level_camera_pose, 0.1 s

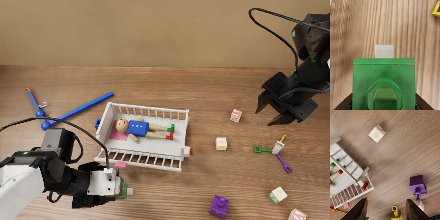R 218 457 325, -26 96 10, 62 24 -75, 34. L -163 621 212, 54 83 12, 0 14 -99, 39. Camera 703, -3 80 61, 100 4 0
R554614331474596510562524425034 L459655303554583512500514401039

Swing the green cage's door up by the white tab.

R543610333460591510558534426034 L463646309560577521504523403027
